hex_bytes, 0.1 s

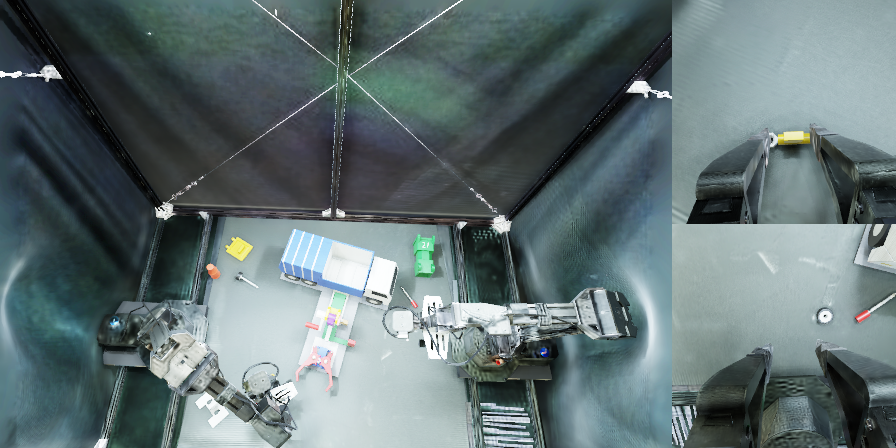R 258 1067 204, -17 98 1, 3 0 100, 32. L -174 1231 101, -35 69 63, 88 1 48, 31. Camera 1257, 3 90 44, 100 -3 0

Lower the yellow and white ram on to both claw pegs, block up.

8008008008008008007FF7FF7FB8028008008007E9
